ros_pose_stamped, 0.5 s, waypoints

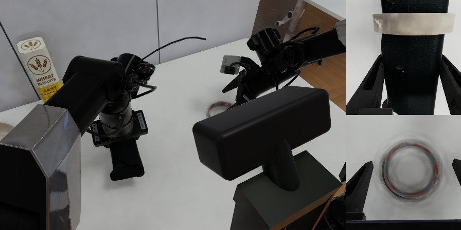R 361 -253 56, 42 49 -77, 76 -65 0, 96. L 349 41 78, 30 -5 -95, -16 -99 0, 60. Camera -25 105 565, 60 -31 -74, -46 -89 0
right_pose: {position: {x: 0.3611, y: -0.2528, z: 0.0556}, orientation: {x: -0.853, y: -0.394, z: -0.311, w: 0.142}}
right_gripper: {position: 0.0964}
left_pose: {position: {x: 0.3487, y: 0.0413, z: 0.0783}, orientation: {x: 0.985, y: -0.077, z: 0.153, w: 0.012}}
left_gripper: {position: 0.0603}

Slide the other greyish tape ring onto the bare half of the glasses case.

right_pose: {position: {x: 0.3580, y: -0.2542, z: 0.0113}, orientation: {x: -0.854, y: -0.394, z: -0.311, w: 0.141}}
right_gripper: {position: 0.0970}
left_pose: {position: {x: 0.3487, y: 0.0413, z: 0.0782}, orientation: {x: 0.985, y: -0.077, z: 0.153, w: 0.012}}
left_gripper: {position: 0.0558}
